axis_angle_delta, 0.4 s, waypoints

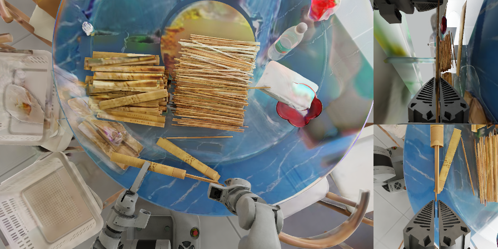R 499 -332 129, 1 3 -100, 97 -24 0, 9. L 571 -40 139, 90 -43 0, 0 0 -100, 11. Camera 667 -175 1007, 6 -1 -100, 1 -100 1

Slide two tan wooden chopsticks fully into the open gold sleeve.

right position: 1.1 3.8 0.0; rotation: -0.98 -0.21 -0.04 0.6; gripper: 0.0
left position: 0.0 0.0 0.0; gripper: 0.6
